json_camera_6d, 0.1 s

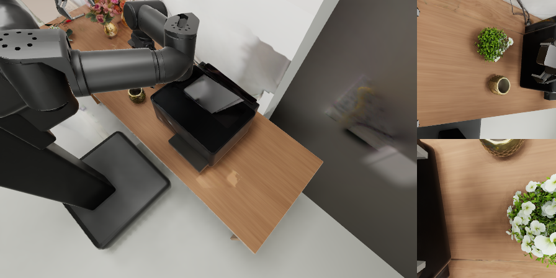R -194 -256 928, 17 39 90, 74 -66 14, 106. L -515 -515 887, 43 68 59, -62 70 -36, 107. Camera 863, 4 -42 -90
{"right": {"position": [-0.194, -0.256, 0.928], "rotation": [-0.651, -0.643, 0.404, 0.739, -0.659, 0.143], "gripper": 0.106}, "left": {"position": [-0.515, -0.515, 0.887], "rotation": [0.655, 0.216, -0.724, -0.623, 0.697, -0.355], "gripper": 0.107}}

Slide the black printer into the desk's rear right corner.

{"right": {"position": [-0.189, -0.247, 0.937], "rotation": [-0.673, -0.608, 0.421, 0.713, -0.684, 0.152], "gripper": 0.107}, "left": {"position": [-0.515, -0.515, 0.887], "rotation": [0.656, 0.217, -0.723, -0.622, 0.698, -0.355], "gripper": 0.107}}
